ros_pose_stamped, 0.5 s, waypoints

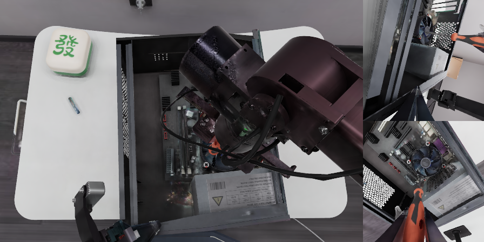R 251 -62 240, 3 9 -100, -63 -77 -8, 22. L 131 43 180, 39 -74 -55, 28 -48 83, 0. Camera 158 5 706, 27 -2 -96, -1 -100 1
right_pose: {position: {x: 0.2513, y: -0.0623, z: 0.2403}, orientation: {x: -0.940, y: 0.337, z: 0.003, w: 0.046}}
right_gripper: {position: 0.0224}
left_pose: {position: {x: 0.1311, y: 0.0427, z: 0.1797}, orientation: {x: 0.852, y: 0.222, z: 0.111, w: 0.460}}
left_gripper: {position: 0.0000}

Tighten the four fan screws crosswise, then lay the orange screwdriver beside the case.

right_pose: {position: {x: 0.2904, y: -0.0672, z: 0.2426}, orientation: {x: -0.973, y: -0.225, z: -0.026, w: 0.034}}
right_gripper: {position: 0.0000}
left_pose: {position: {x: 0.1270, y: 0.0534, z: 0.1595}, orientation: {x: 0.870, y: 0.224, z: 0.107, w: 0.426}}
